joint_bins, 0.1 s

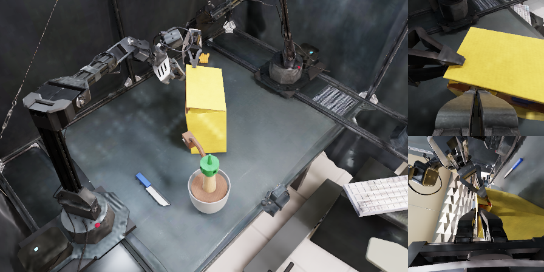R joints -47 18 22 88 93 -50, 122 -65 232, -72 70 1, 12 14 -98, 3. L joints 29 8 5 -44 55 75, 118 -16 222, -33 -64 -70, -88 47 0, 0. Camera -510 512 918, 45 -44 -78, -71 -71 0

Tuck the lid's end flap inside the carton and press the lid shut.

128 128 128 128 128 128 0 128 128 128 128 128 128 0
